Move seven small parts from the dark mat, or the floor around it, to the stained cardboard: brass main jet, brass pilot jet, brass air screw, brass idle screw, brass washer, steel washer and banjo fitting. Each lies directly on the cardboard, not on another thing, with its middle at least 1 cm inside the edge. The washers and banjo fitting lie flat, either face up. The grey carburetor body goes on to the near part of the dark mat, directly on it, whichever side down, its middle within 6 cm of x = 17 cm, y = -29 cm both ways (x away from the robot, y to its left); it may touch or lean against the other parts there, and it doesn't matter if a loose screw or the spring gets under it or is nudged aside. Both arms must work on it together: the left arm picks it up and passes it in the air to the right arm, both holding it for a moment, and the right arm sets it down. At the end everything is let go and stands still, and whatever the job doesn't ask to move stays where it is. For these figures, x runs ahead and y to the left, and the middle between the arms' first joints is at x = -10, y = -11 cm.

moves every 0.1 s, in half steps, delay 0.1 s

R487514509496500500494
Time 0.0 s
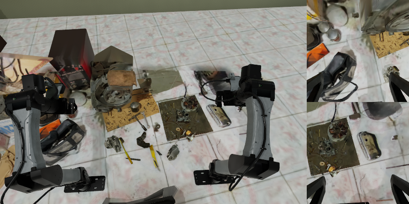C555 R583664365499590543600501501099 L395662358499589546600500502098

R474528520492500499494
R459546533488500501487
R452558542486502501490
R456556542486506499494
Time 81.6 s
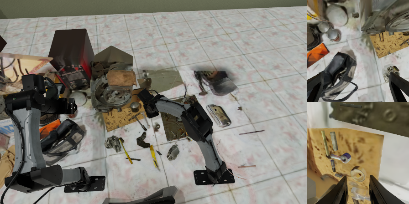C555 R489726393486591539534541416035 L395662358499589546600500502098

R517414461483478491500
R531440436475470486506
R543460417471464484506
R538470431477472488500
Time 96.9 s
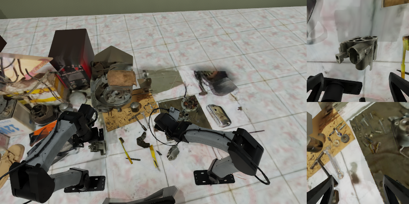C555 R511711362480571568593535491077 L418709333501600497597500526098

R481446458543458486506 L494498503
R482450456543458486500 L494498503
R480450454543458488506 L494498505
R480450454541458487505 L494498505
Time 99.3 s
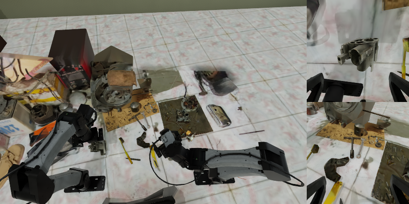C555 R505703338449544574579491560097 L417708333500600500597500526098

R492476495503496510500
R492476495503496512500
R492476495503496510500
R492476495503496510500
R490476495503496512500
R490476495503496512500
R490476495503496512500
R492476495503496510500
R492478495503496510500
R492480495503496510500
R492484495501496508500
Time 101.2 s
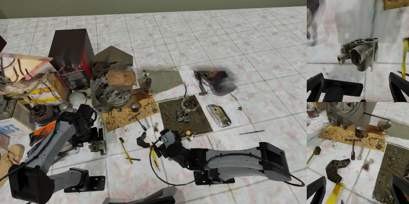C555 R505701338447542574579492561097 L417708333500600500597500526098

R496486498501498506500
R496486498501498506500
R496488498
R496490498
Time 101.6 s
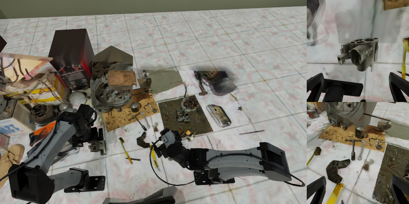C555 R505701338447541574579492561097 L417708333500600500597500526098

R496490498 L502520500
R496490498 L504542500
R496490498 L504552502
R496490498 L505548508
R496490498 L507542515
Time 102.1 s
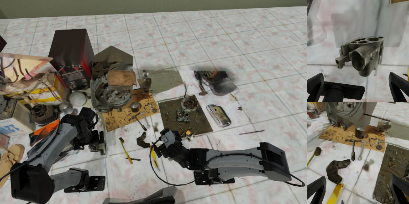C555 R505701338447541574579492561097 L417715331500600498597501526098

R496492498 L507540515
R496494498 L505540512
L505540512
L505540510
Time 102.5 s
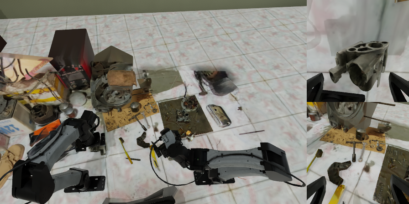C555 R504700338446540574579493561097 L417721332500600499597500526098

L505542510
L505528510
L505516510
L505506510502500500460
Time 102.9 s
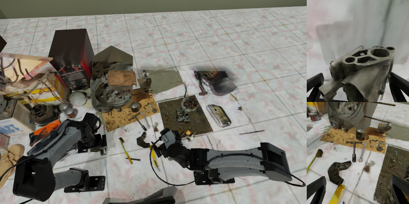C555 R504700338446540574579493561097 L417726332501600500597500526098

L504506504500500500460
L500506500498500502460
L498514496496500504460
L498514498496500504460
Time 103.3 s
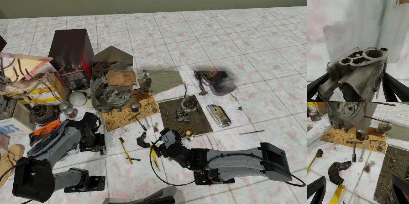C555 R504700338446540574579493561097 L418725333502600501597498526079

L498514498496500504460
L498514498
L498514498
L498496498
L498478498
L514468503
L530460505496502504460
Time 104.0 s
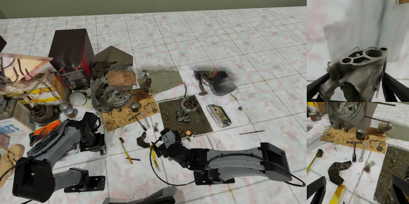C555 R504700338446540574579493562097 L418721334503600502597497526062

L548488498494504505460
L558500501492502505460
L560510505494500501460
L555518509494496497460
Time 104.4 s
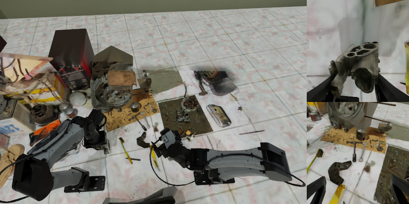C555 R504700337445540574578493562097 L424720335498600502598501521056

L542528506496496496490
L536538503495496494490
L532548503497498492490
L532558503495498490490
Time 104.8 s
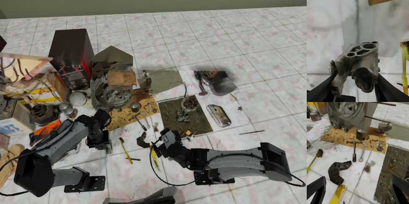C555 R504700337445540574578493562097 L426719335495600501598505522056

L532556503497498490490
L534552505497498490490
L534552505497498490490
L534552507497498490490
L532552507497498488540
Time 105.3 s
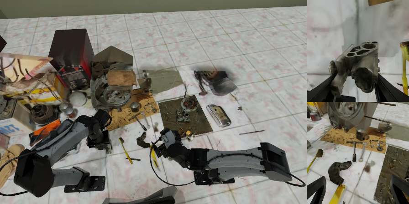C555 R504700337445540574578493562097 L426719335495600502598505522056

L532552505497498488540
L532548505497498490536
L529512513503498490505
L523500514505498492500
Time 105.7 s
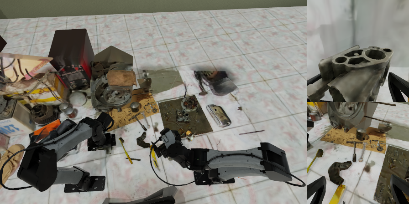C555 R504700337445540574578493562097 L428727334497600498597503522096

L519498510503500494500
L517498508503500494500
L517498508
L515492507502502482500
L513486509501502468500
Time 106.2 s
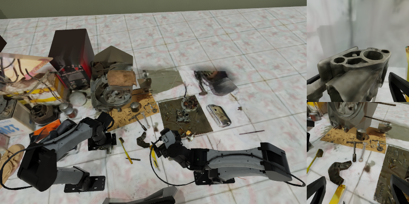C555 R504700337445540574578493562097 L429727335498600498597502523097

L511480509500504458500
L510478505498508454500
L512482499496512453500
L512486495496516451500
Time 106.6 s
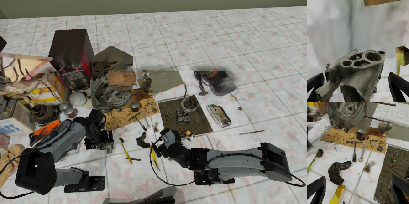C555 R504700337445540574578493562097 L427724337515599500596486525097

L517490493496516450500
L519494492496516450500
L523496492494516449500
L523500492494516447500
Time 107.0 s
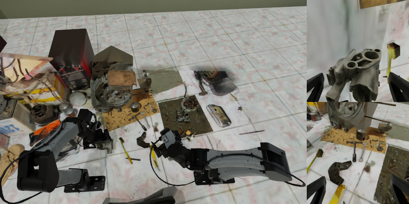C555 R504700337445540574578493562098 L426723338537593498590464523097

L523500492494516447500
L523498494497514446500
L525494494497512460500
L523492494500510472500
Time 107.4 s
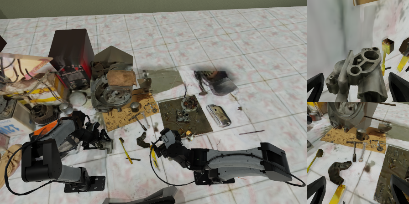C555 R504700337445540574578493562098 L426725337554584495583449521097

L523488494502508480500
L519490494499504486500
L517492493497502488500
L515494493495502490500
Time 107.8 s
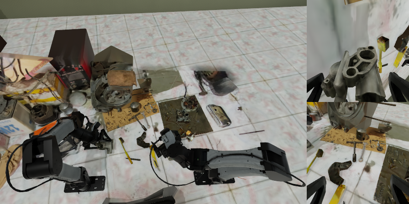C555 R504700337445540574578493562098 L427724338558581494581443517097

L513494493495502490500
L513494493495502490500
L513494493495500490500
L513494493495500492500
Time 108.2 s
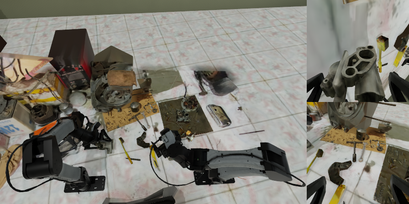C555 R504700337445540574578493562098 L427724337559581494580443517097

L512494495495500492500
L512494495495500492500
L512494495495500492500
L512494495495500492500
L513494493495500492500
L510496495495500492500
L508496497497500494500
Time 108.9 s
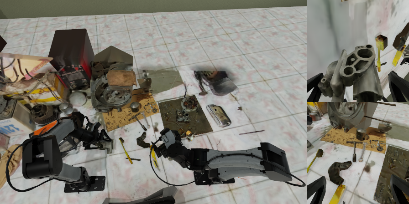C555 R504700337445540574578493562098 L428724337560580493579442518097

L506498499
L506498499
L506498499
L506498499
L504498498
L504498498
L504498498
L504498498
L498498500498504496500
L492498499498508496500
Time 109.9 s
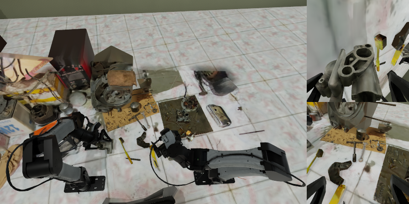C555 R504700337445540574578493562098 L428724337561579493579441518097

L484498501498512498500
L480494504502514498500
L485494507502512500500
L490496501502508500500
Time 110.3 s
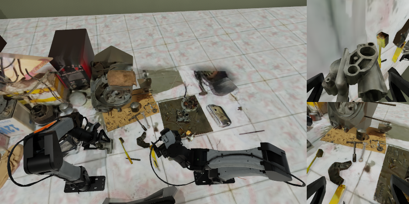C555 R504700337445540574578493562098 L426724337562578490578440515097

L494496499500506500460
L496496500500504502460
L496496502500502502460
L496496502500502502460
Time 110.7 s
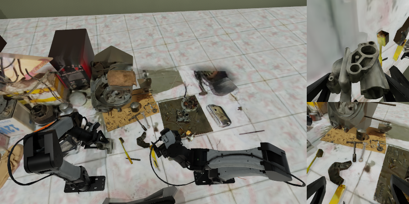C555 R504700337445540574578493562098 L426724336562578489579439513073

L496496504500502502460
L496496502500502502460
L496496504
L496496502
L496496504
L496496502
L498478502
L498460502
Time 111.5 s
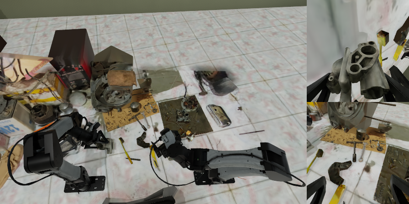C555 R504700337445540574578493562098 L426724336562578489579440513074

L502424504495494510490
L512394505495486516490
L545386510490476521490
L578396507484470525490
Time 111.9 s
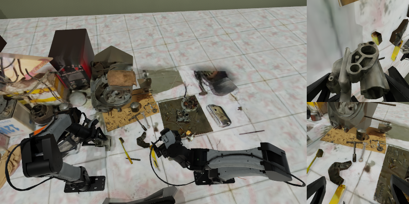C555 R504700337445540574578493562098 L426715339556582491582445514074

L592434508478468522490
L589464514478464522490
L576482525484464521490
L577488537490464519490
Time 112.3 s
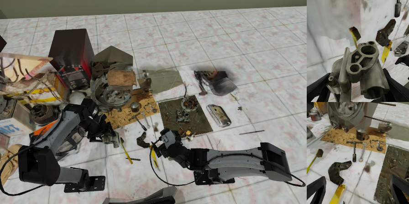C555 R504700337445540574578493562098 L442706338546588486587459525074

L582490547494466518490
L584488549499468516490
L588486550501470516490
L588486550501470516490
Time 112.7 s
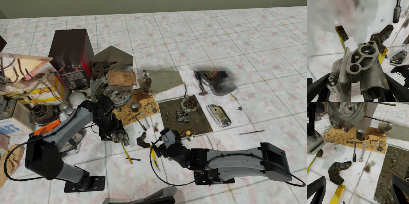C555 R504700337445540574578493562098 L454706342537592485588470536074

L586484547501470516490
L588486548501470516490
L589486544501472516490
L587486540501474516490
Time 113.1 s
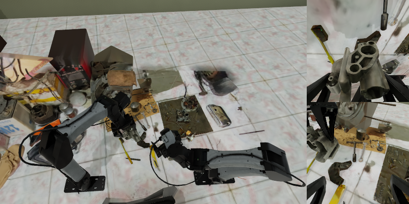C555 R504700337445540574578493562098 L466706346531594486587478545074

L581488533499474516490
L572488528499476516490
L560488523499478514490
L549488518499482514490
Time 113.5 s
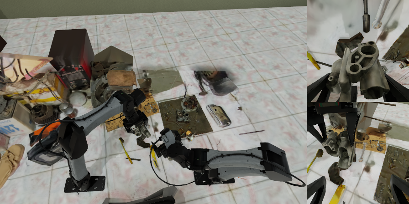C555 R504700337445540574578493562098 L480706351525596486584486552074

L535488513499486510490
L529488511501488510490
L525490508501490508490
L523490508501490506490
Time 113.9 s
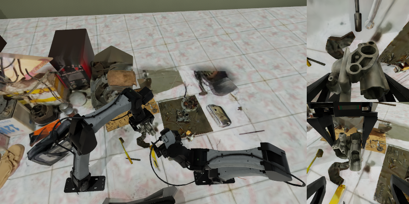C555 R504700337445540574578493562098 L485706353520597486581491557074

L524490506501492506490
L524490506502494504490
L523490508502494504490
L524490506502494504490
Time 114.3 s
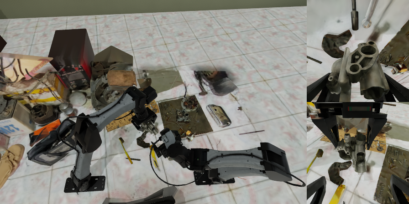C555 R504700337445540574578493562098 L488706354519597485580494560074

L518492506502496504490
L512492503
L508492501
L506492501
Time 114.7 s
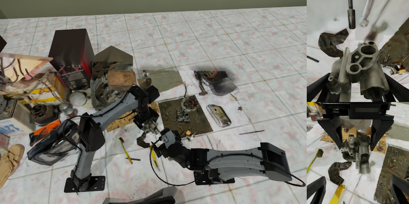C555 R504700337445540574578493562098 L490706354517597484579496561074

L508490503
L510490503506498501490
L510490503506498501490
L510492503
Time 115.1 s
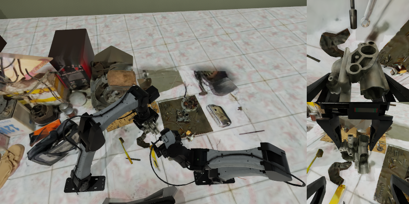C555 R504700337445540574578493562098 L490706354517597484579497561074

L510490505
L510490505
L510490505
L510490505
L510490505
L508492503
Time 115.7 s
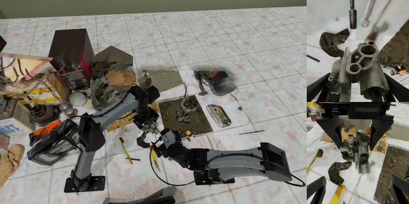C555 R504700337445540574578493562098 L490705354517597485579496561074

L504498500
hold
hold
hold
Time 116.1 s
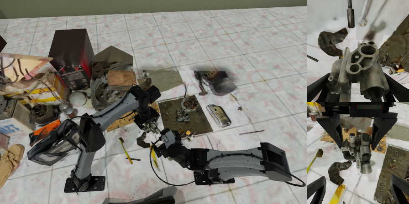C555 R504700337445540574578493562098 L491705354517598486579495561074

R487508517
R475518534
R462526549498502500500
R455522552
R456506540499498508500
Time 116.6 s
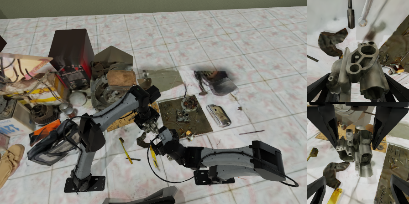C555 R501705343449543574580491560098 L491705354517598486579495561074

R459498535501496510500
R465496529503496510500
R470500528503496506500
R478500520502496504500
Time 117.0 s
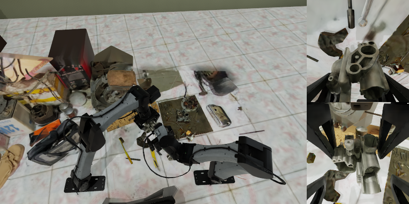C555 R496707348447542574579493560098 L491705355517598486579495561074

R480498518
R482498519
R484504519
R486508519
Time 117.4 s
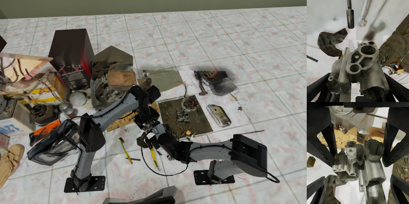C555 R494707350446541574579494561098 L491705355517598487579495561074

R487508517
R487506517
R491504513
R493502509
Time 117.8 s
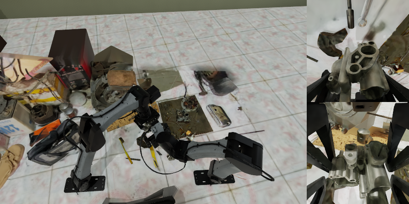C555 R492708352446541573579494561098 L491705355517598487579495561074

R496500506
R497500506
R497502506
R497502506
R497502506
R497502506
R499504506
R499504506
R500504504
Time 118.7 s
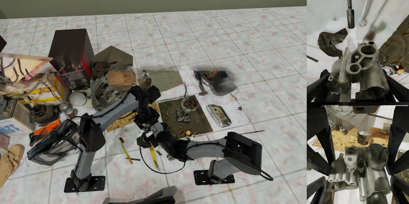C555 R492708352445541573579495562098 L491705355517598486579495561074

R500502504
R500504504
R500504504
R500504504
R500504504
R500504504
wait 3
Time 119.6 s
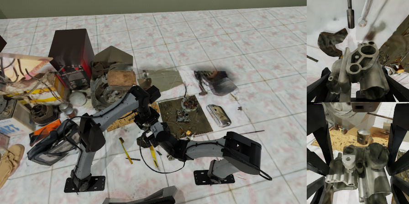C555 R492708353446541573579494562098 L491705355517598486579495561074

R500498500500500502460
R500500500500500500460
R500500500500500500460
R500500498500500500460
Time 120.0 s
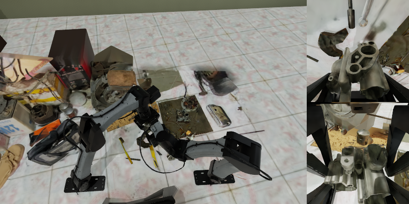C555 R492708353446541573579494561069 L491705354517598486579495562074

R498500498500500500460
R498502498500500500460
hold
hold
hold
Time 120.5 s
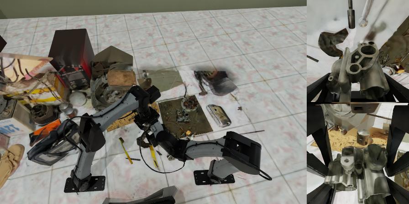C555 R492708353446540574579494561069 L491705354516598486579495562074

hold
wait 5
L502500502500500498525
L502498502500500498525
L502498502500500498523
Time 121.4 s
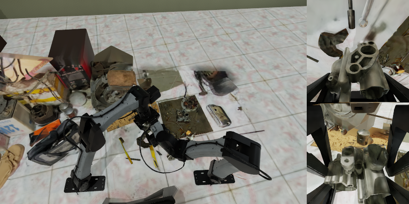C555 R492710353446542573579493561069 L491705355517598487579494562097

R500490502
R498482502503500506490 L496500498
R498482502503500506490 L494500497
R498482502503500506490 L494500497
R498482502503500508490 L494500497
R498482502503500508490 L488482499505500508500
R498482502503500508490 L484464503513498513500
R513488489503500506490 L464444501520504520500
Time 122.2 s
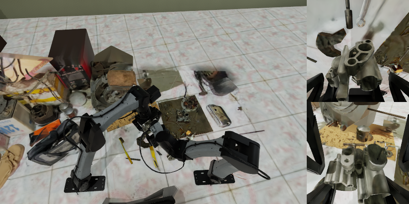C555 R492711353447543573579493561069 L491703355517598489579494561098

R528492478503500506490 L446436499526508524500
R555498493501502506490 L420448491526514524500
R569498512501502506490 L407452486524520522500
R562494523501502506490 L411464486520520520500
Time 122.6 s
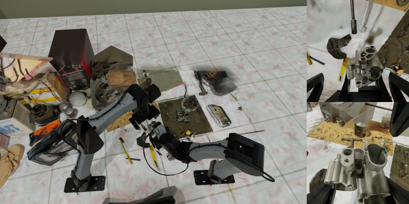C555 R498713351448544573579492561069 L486697354509600498582494557098

R561496533 L418474491519522518500
R555498533502494504490 L422486495517522517500
R557500533502490504490 L422490495517522517500
R559500535502490504490 L418482499521524516500
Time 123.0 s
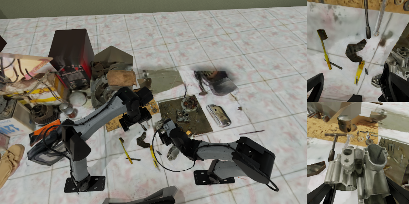C555 R511715358452547574582493557069 L475693350502600504588496548098

R553498533504488504490 L412478501523524516500
R534494523505486506490 L421478503521522514500
R517498513505484506490 L429480506519520514500
R505500508507484507490 L435486509519520514500
